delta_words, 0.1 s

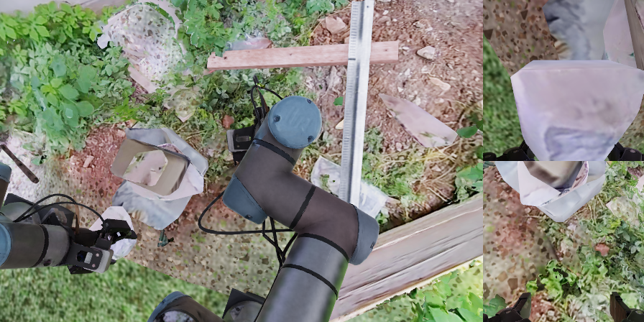R -83 740 91, -28 96 1, -11 -4 99, 87. L -405 696 -154, 27 94 -19, 69 -5 72, 78. Camera 955, -17 98 7, 99 17 0

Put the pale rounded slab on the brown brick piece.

R right 105 down 24 away 3 tipaway 4 cw 12 tipright 1 open 1 L right 26 up 7 away 115 tipnear 2 cw 22 tipleft 1 close 40
